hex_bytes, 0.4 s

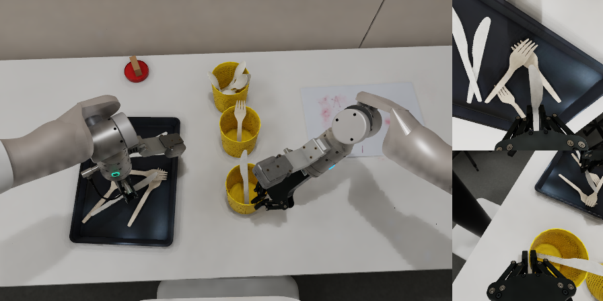R 63 749 186, -62 71 -35, -50 -1 87, 5. L -222 798 224, -12 99 -8, 54 0 -84, 10. Camera 852, 0 93 38, 100 0 0

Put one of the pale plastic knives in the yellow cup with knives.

805806800800800800FFF7F380077F800800800FFF
